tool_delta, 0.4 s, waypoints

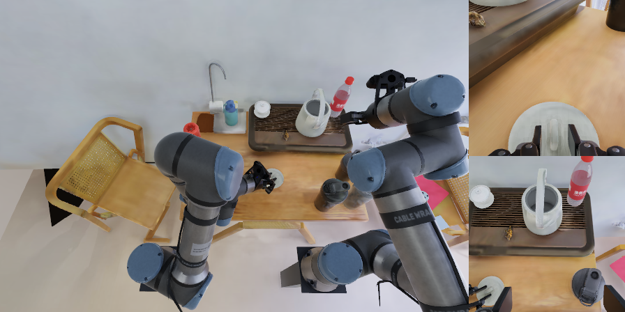R 366 614 460, 1 88 47, 100 0 -2, 88. L 142 1012 459, 66 61 43, 55 -1 -83, 30. Camera 1039, -2 87 49, 100 3 0

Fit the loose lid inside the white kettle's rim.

L500500504500500500470
